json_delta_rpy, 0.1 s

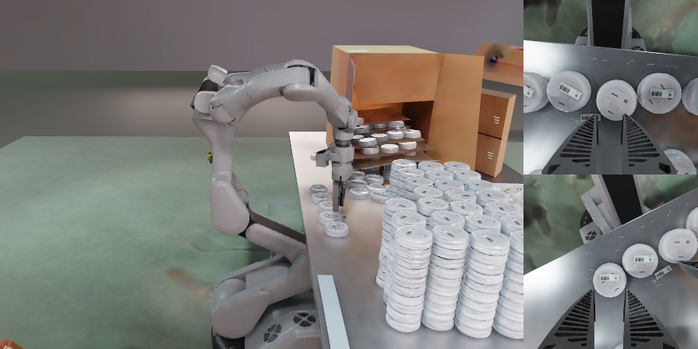R 177 -174 115, 1 0 -100, 50 87 1, 52. L 212 16 69, 0 0 -100, -4 100 0, 44. Base. Camera -181 -1719 809, 4 94 -34, 100 -4 0

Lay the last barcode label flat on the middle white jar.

{"right": {"grip": 0.45}, "left": {"position": {"x": 1.2, "y": -4.3, "z": -1.6}}}
